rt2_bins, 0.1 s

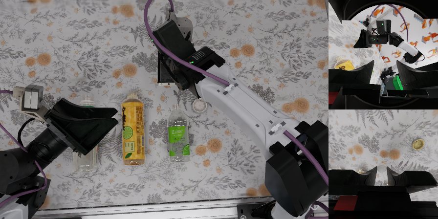R 398 -49 66, 44 15 -89, 1 -99 -16, 31. L 264 86 231, 60 -79 15, -43 -16 89, 75. Camera 166 -17 777, 18 -2 -98, -7 -100 1

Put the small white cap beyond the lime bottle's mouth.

0 126 128 124 126 130 128 255 128 128 128 128 128 128 50
